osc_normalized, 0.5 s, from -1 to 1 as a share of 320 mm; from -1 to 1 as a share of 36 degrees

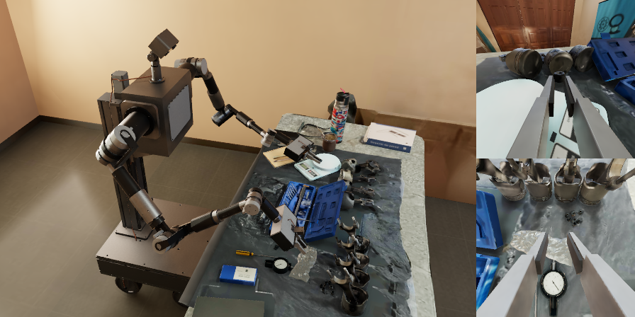R 783 -387 130, 63 6 -78, 8 -100 0, 22. L 761 283 74, 91 -36 -23, -37 -93 -1, 10. Base. Head 0 43. Camera 862 -1538 1304, -23 79 -56, 96 28 0

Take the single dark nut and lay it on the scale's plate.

[0.000, 0.000, 0.000, 0.000, 0.000, 0.000, 0.46, 0.142, 0.243, -0.049, -0.009, 0.033, 0.323, 0.85, 0.000, 0.000, 0.000, 0.000, 0.000]
